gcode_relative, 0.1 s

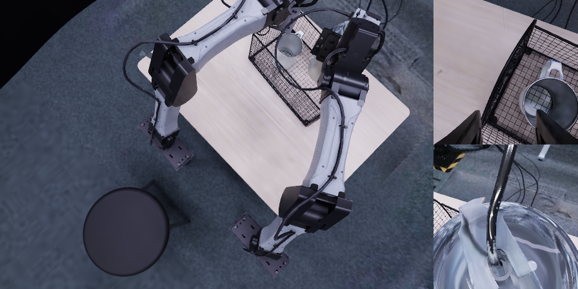R 511 39 270, 76 26 -60, 34 -94 2, 87. L 474 226 224, 52 22 -82, 39 -92 0, 41. Camera 13 -14 913, 12 13 -99, 73 -68 0

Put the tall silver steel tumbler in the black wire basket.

T1 G91 G1 X3.5 Y2.1 Z-2.3 A0.0 B0.0 C-0.1 S45.9
T2 G91 G1 X0.6 Y-0.1 Z-0.3 A0.0 B0.0 C0.0 S42.3
